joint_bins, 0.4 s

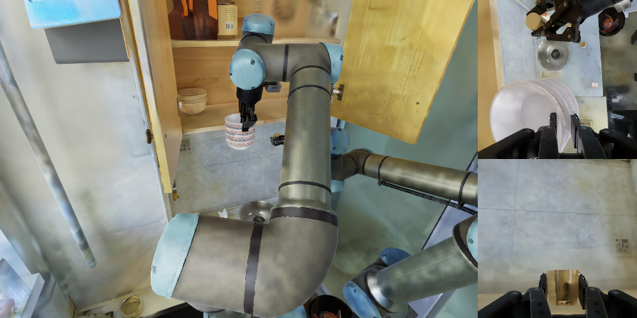R joints 101 -112 125 -172 -96 3, 479 -7 674, 93 9 -35, -9 100 0, 37. L joints 57 -109 74 -74 -81 -114, 401 166 779, 35 -4 -93, -93 10 -36, 19. Camera -269 436 1055, 82 -31 -49, -35 -94 0

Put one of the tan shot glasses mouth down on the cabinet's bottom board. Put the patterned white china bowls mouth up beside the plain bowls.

130 133 84 168 116 132 0 133 167 56 158 131 125 1
